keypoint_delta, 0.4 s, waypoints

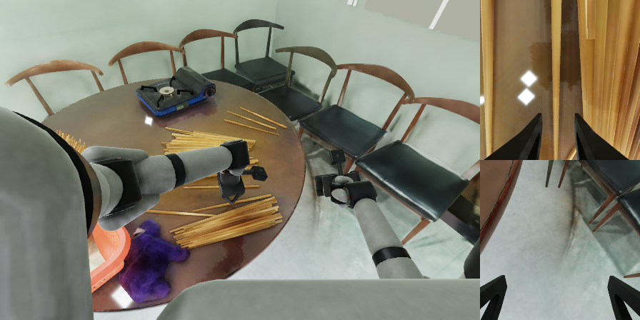R 326 631 523, 11 67 73, 98 -18 2, 89. L -22 620 444, 0 100 -1, 26 -1 -97, 28. Base. Camera 661, 1 71 70, 100 -1 0

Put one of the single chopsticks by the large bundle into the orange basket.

R500500500 L502505503500500505503499496
